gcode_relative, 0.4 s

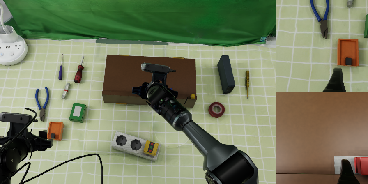R 447 -9 109, 52 10 -85, 2 -99 -11, 30. L 246 331 176, 57 0 -82, 1 -100 0, 57. Camera 11 9 1027, 42 3 -91, 7 -100 0

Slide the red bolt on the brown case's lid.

T1 G91 G1 X-0.3 Y-0.2 Z0.6 A-0.2 B0.0 C0.1 S25.8
T2 G91 G1 X0.0 Y0.0 Z0.0 A0.0 B0.0 C0.0 S57.4
